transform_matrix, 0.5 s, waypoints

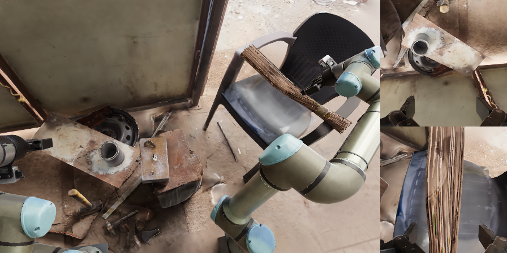R 586 -682 358, 31 16 -94, 56 -82 5, 88. L 374 406 440, 51 0 -86, -1 100 -1, 88. Camera 4 19 1188, 45 -14 -88, -13 -99 9
right matrix: 0.764 0.564 0.313 0.586 0.542 -0.824 0.162 -0.682 0.349 0.046 -0.936 0.358; gripper: 0.088
left matrix: -0.859 -0.008 0.512 0.374 -0.010 1.000 -0.001 0.406 -0.512 -0.006 -0.859 0.440; gripper: 0.088

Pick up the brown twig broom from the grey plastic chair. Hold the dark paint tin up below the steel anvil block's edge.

right matrix: 0.771 0.552 0.316 0.589 0.527 -0.833 0.168 -0.684 0.357 0.037 -0.934 0.356
left matrix: -0.867 -0.014 0.499 0.390 -0.018 1.000 -0.003 0.400 -0.498 -0.011 -0.867 0.426
